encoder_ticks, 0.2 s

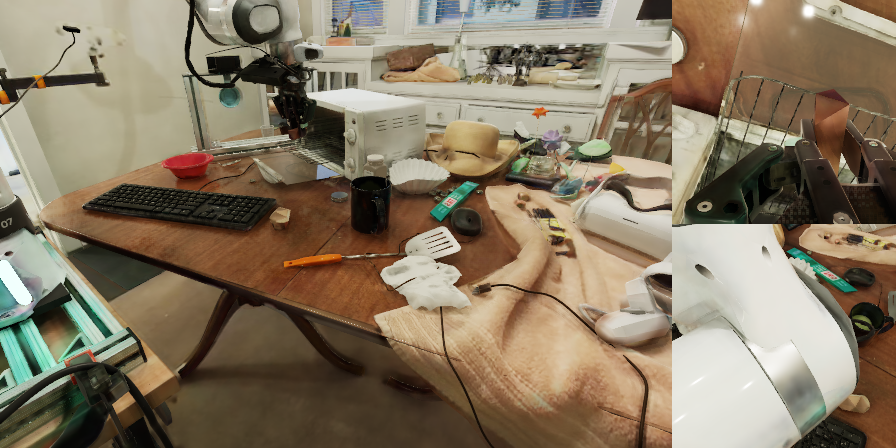R joints 11 21 -9 -116 9 147 -5, 639 29 141, 15 3 -99, -2 100 3, 21. Camera 12 -657 353, 66 59 -47, 66 -75 -2
2177,2286,1943,726,2146,3715,1987,21

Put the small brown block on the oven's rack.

2199,2366,1939,842,2122,3662,2026,0
